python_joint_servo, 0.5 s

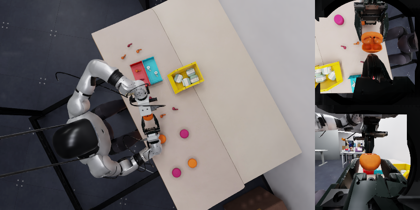R joints -18 -22 8 7 41 -9 70, 258 -26 149, 17 95 25, 98 -18 3, 49. L joints -108 57 -83 -7 -54 43 -59, 266 20 159, -5 -45 -89, -99 17 -3, 0. Camera 290 -60 1077, 3 8 -100, 92 -40 0
right.servo_j([-0.318, -0.380, 0.137, 0.116, 0.708, -0.159, 1.224])
right.gripper.move(0.049)
left.servo_j([-1.892, 0.990, -1.442, -0.129, -0.941, 0.757, -1.027])
left.gripper.move(0.000)

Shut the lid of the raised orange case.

right.servo_j([-0.316, -0.380, 0.136, 0.114, 0.708, -0.159, 1.224])
right.gripper.move(0.006)
left.servo_j([-1.981, 0.914, -1.427, -0.105, -0.969, 0.862, -1.044])
